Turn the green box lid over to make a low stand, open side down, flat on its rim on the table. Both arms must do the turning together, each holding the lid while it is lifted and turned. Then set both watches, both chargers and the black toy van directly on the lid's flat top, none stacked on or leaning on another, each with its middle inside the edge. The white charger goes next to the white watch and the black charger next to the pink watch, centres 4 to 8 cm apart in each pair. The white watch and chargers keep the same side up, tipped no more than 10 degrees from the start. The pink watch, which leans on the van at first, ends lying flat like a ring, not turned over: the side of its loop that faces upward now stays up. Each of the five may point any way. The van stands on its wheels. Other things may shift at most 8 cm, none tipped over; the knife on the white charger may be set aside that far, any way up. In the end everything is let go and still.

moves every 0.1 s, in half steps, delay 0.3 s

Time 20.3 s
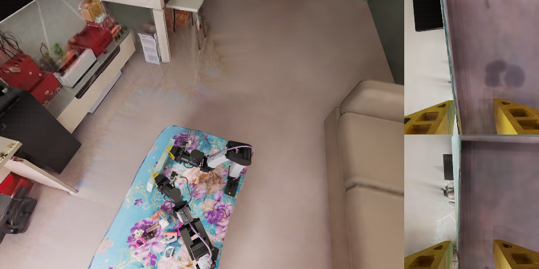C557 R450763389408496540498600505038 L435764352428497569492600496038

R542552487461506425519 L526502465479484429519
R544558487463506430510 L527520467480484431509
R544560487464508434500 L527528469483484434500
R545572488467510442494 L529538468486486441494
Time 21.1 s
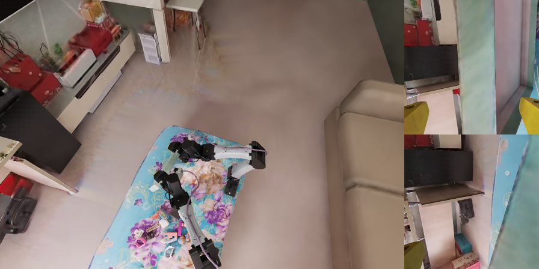C557 R457761386421551534550586486078 L444764349442551564548584476077

R559562486495514515487 L537542478519482512487
R567556485501516534487 L546534473527482529487
R558534490508518552487 L541500477542480540487
R553546488506516553487 L540512475542482540487
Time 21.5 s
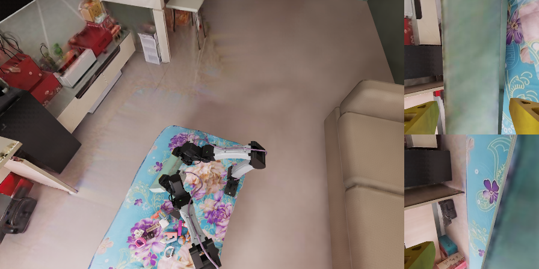C557 R463773383428562531559578481059 L451775347447559561557578474058

R550560486504514552487 L541542473534484535487
R543578489497510529500 L534570471515486518500
R537586491493510511504 L527594474501490502504
R519570500488510491525 L509590478489490487525
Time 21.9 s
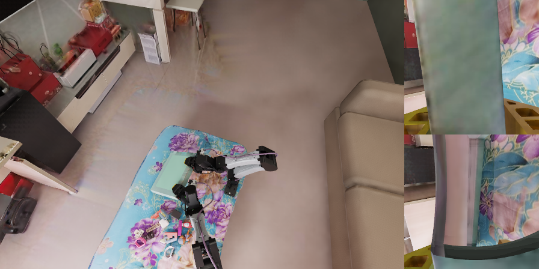C557 R477789378420551533549586486039 L463790341442548565546586478039

R510568503484510478523 L497586480485490476522
R504548511484514478524 L484552484489484474524
R504538511484514478514 L480530490496482476515
R510518509484516480508 L486516490496482476508
